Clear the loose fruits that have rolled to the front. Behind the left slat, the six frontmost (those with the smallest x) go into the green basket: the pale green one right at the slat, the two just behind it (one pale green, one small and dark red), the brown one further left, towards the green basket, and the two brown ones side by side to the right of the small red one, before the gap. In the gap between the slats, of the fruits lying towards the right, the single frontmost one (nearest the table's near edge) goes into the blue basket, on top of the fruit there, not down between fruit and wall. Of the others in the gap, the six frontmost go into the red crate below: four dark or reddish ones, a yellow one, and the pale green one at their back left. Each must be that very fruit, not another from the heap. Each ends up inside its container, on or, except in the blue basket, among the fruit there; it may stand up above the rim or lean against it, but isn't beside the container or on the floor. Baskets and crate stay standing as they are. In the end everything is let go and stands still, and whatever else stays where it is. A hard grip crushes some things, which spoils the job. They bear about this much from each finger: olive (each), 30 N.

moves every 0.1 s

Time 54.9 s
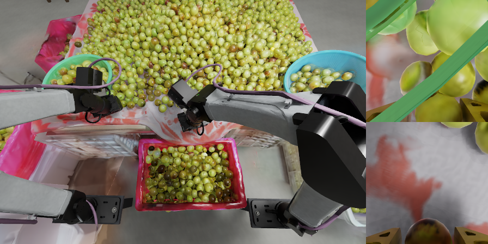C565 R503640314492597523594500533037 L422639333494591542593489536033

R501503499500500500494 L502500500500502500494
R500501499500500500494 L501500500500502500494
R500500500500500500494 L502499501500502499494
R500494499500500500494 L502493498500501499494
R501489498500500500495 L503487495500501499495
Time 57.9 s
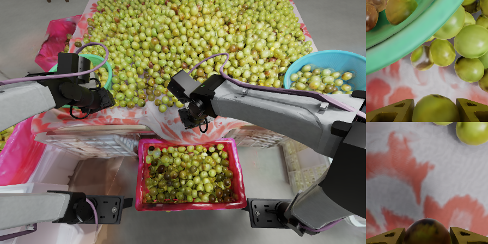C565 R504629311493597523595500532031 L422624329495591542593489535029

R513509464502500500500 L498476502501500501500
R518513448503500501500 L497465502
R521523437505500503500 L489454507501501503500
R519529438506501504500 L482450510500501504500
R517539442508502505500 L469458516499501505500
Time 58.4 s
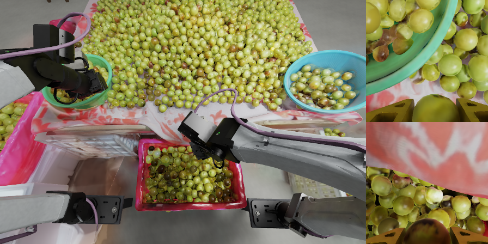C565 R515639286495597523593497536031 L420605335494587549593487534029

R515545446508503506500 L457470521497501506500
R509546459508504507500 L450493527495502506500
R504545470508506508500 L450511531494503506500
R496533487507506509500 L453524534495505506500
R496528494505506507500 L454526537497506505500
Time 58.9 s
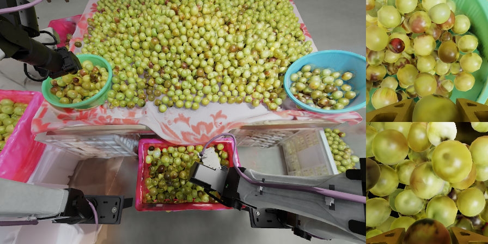C565 R521656268493596528593496536031 L400599348485586549592494538029

R495515502504505506514 L454529542500506505500
R496507504503503504514 L454530545503505505500
R500496501502502502509 L457535544503505504500
R505488497 L459538542503505504500
R499476506501502499500 L467536536503505503500
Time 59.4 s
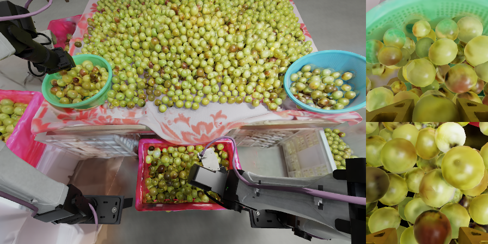C565 R518656269488594531594501533044 L382610362481585550593499537029

R492467515500503500500 L474534529503505502500
R478460534500507500500 L483527520503505501500
R472457547499511501500 L489522516503504501500
R468459554498513501500 L493515512502503500514
R469467554496513500500 L495513508501503500510
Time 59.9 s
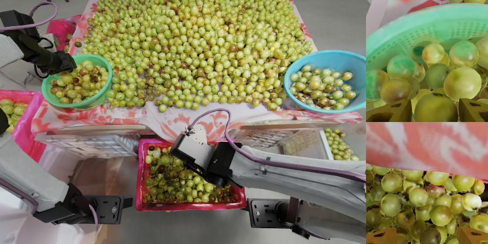C565 R502636287483591538597510521044 L378616368481583553594500535037

R470476552493514499500 L497505502500503499505
R469480552492516501500 L498497498
R466484555493517502500 L497475492
R465489557493517503500 L496454486
R467501555493515502500 L496448486
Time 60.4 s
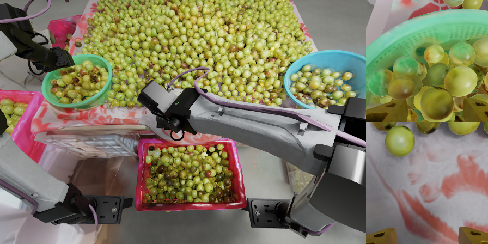C565 R482623314483590540598519501044 L377609367481583552594499534039

R469511553492513501500 L496451487
R481520537492509499500 L499474490
R491525524493506498500 L500496491496502499500
R503523506493503496500 L501509492495502498500
R505517500494501497500 L500508494496502499500
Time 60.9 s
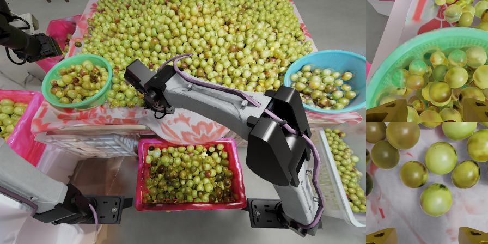C565 R474626327485591539597520490044 L377598365481582554594499535039

R504512499495501498500 L499507496497502499500
R503510500496501499500 L499506497
R503510501497501499500 L498505499
R503511501497500499500 L498504500
R503511501497500499500 L499504500
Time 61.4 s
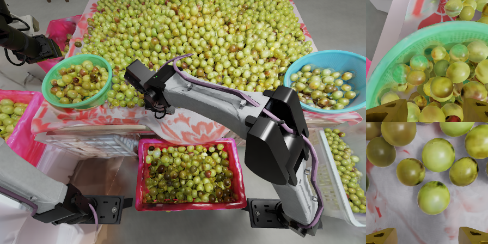C565 R474627327486592537598519490044 L376599364482583553594500533039

R503509501 L500503501
R501504501 L500503502
L500503502
L500503501
L500503501
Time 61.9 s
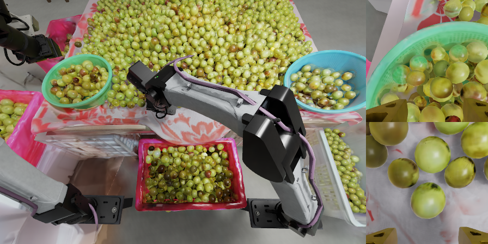C565 R475629327487593535598519489044 L376599364482583553594500533039

L500504501
L500503501
hold
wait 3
R499506503
R499512506
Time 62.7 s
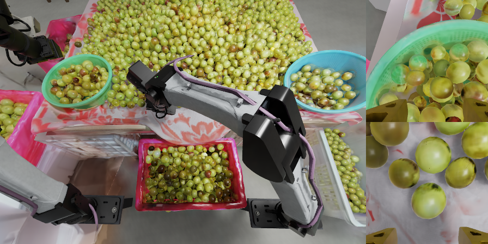C565 R475629327487593535598518489044 L376600364482583552594500533039

R497523511
R496531515
R495529515
R495522513
R494509510502500503500
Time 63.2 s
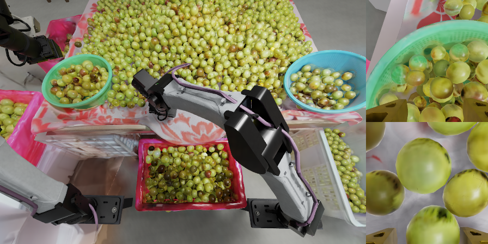C565 R475640330489593534598516488044 L376600364482583552594500533039

R494500507502500503500
R496499506502500502495
R497500505502500502495
R498500504501500501494
R499501504501500501494
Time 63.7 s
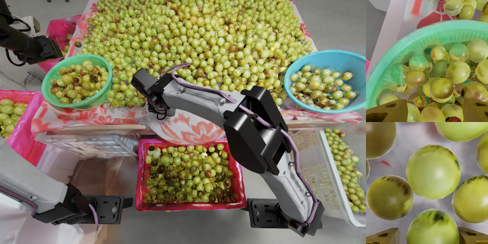C565 R473640331487593535598518489037 L376600364482583552594500533039

R500501503501500501494
R500500502501500500494
R500495499500500500494
R502491495500500500494
R504480492500500500495
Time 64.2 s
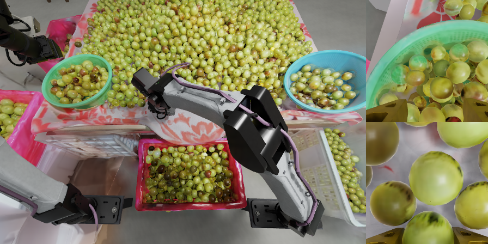C565 R473640332486592536598519489032 L376600364482583552594500533039

R505469488500500500495
R505465487500500499507
R505462488
R503465492
R501470494
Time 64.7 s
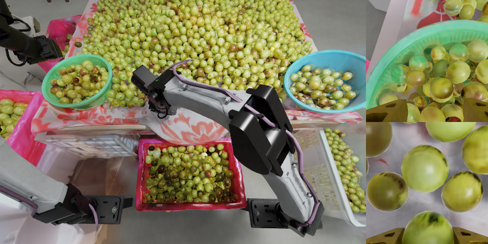C565 R475636330489593534598516488032 L376600364482583552594500533039

R499472495
R499473496502500502500
R499473496502500503500
R498473497503500503500
R497475497503500503500
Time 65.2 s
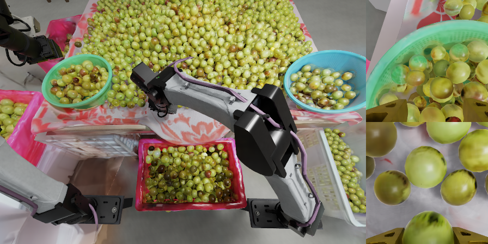C565 R475632330487593535598518488032 L376600364482583552594500533039

R498485497
R499497497
R501506498
R502507499
R502507500
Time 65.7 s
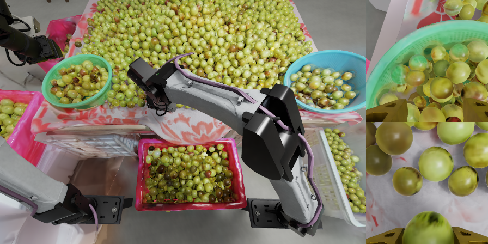C565 R475628329486592536597519489032 L376600364482583552594500533039

R502507500
R502506500
R502506500
R502506500
R501506500
R501506500
R504504491
R507503483
R514501460
R514488444502500503500
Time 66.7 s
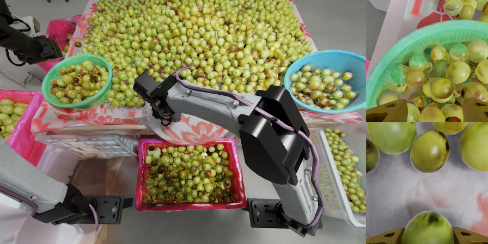C565 R481637319494595531599510488032 L376600364482583552594500533039

R514481432505500507500
R510483431507501510500
R512498432506502509500
R514511434505503508500
R514524437505504508500
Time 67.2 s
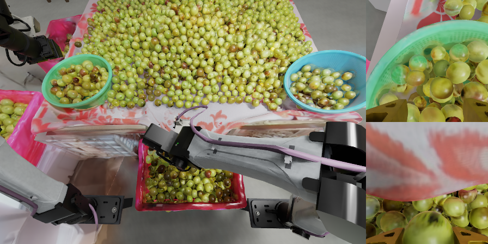C565 R493640286492594532599511492032 L376600364482583552594500533039

R513531439504505508500
R506536453504505509500
R500538464504505510500
R493530482504505510500
R492525492503505508500
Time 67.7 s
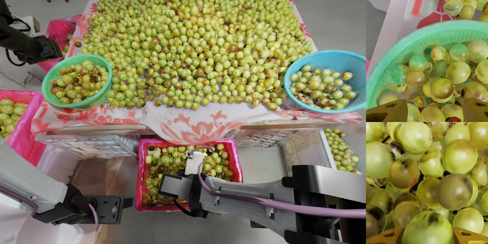C565 R500657266490594534599513491032 L376600364482583552594500533039

R490513500503504506514
R490503503503503505510
R493490501502502504505
R497480499
R499456494
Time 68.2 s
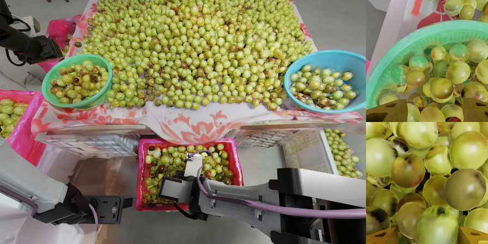C565 R498657266487593536598518489042 L376600364482583552594500533039

R498433491
R497417490
R498415490
R507434492500501495500
R515454494500501492500
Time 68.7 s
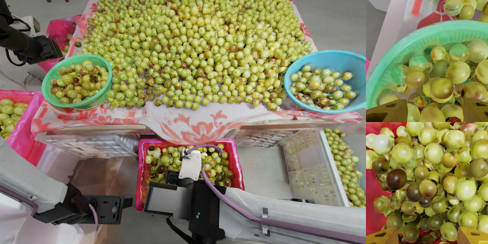C565 R492628262480591537596525489042 L376600364482583552594500533039

R518477497500501492500
R515488498500501494500
R509491499500500497500
R503490500
R501489500
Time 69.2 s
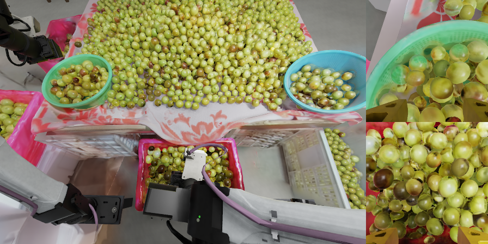C565 R497626262487592536598518488042 L376600364482583552594500533039

R500489500
R499490501
R498492501
R498496501
hold
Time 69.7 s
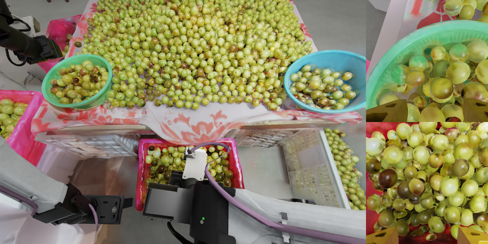C565 R496624262486592537597519488042 L376600364482583552594500533039

hold
hold
hold
hold
hold
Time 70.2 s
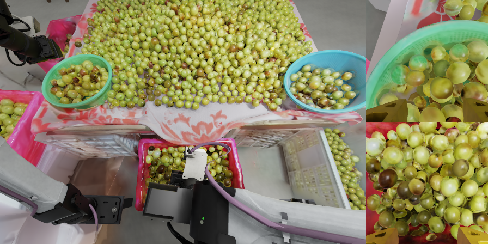C565 R497624262486592537597519488042 L376600364482583552594500533039

hold
hold
hold
hold
hold
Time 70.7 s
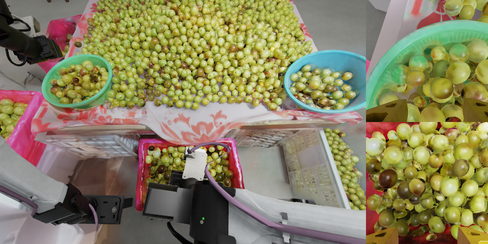C565 R496624262486592537597519489042 L376600364482583552594500533039

hold
hold
hold
hold
hold
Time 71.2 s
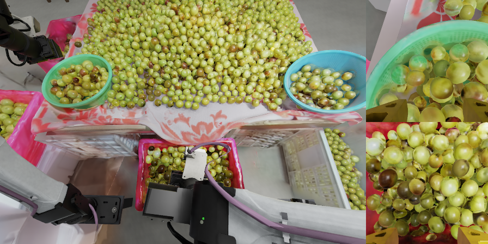C565 R496624262486592537597519489042 L376600364482583552594500533039

done
